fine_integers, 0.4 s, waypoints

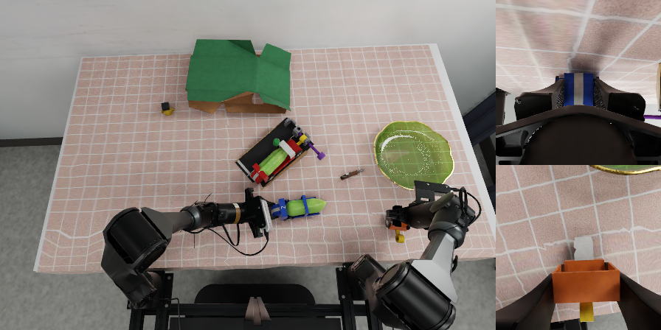R 145 -426 75, 11 -1 -99, -16 -99 0, 55. L 192 -63 31, 12 -80 -59, 99 15 0, 32. Camera -6 1 915, 37 0 -93, -4 -100 -2
14474,-42581,7474,31204,-2568,1745,5476,19230,-6326,3076,15094,17521,-7694,3212

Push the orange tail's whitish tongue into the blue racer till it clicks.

17590,-39374,7786,31455,5230,1734,4028,19238,-6319,3063,15090,17531,-7692,0
